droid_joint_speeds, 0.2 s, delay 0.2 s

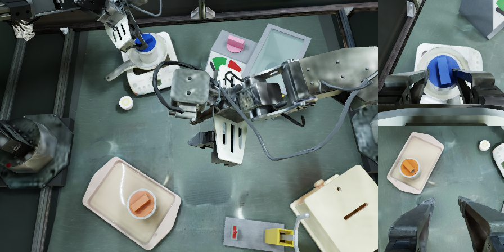R joints 8 0 4 -11 46 20, -52 28 265, 5 63 -77, 100 -9 -1, 31. L joints 50 0 31 -26 33 47, 279 167 112, 18 -48 -86, -94 -35 0, 38. Camera -222 9 732, 36 5 -93, -3 -100 -7

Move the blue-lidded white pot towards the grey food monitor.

[0.80, -0.48, 0.32, -0.78, 0.33, 1.38, 0.50, 0.01, 0.00, 0.00, 0.00, 0.00, 0.01, 0.45]
